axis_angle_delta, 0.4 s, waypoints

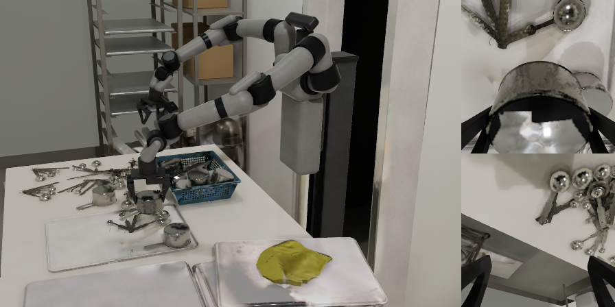R 440 -424 208, 16 -21 -96, 81 58 1, 89. L 580 169 130, 1 0 -100, -99 17 -1, 81. Camera 873 1698 840, -32 -88 -34, -94 34 0

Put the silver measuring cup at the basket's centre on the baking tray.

right position: 0.0 0.0 0.0; rotation: -0.12 -0.98 -0.15 0.1; gripper: 9.0
left position: 0.0 0.2 -8.4; rotation: -0.07 0.08 -0.99 1.0; gripper: 4.0
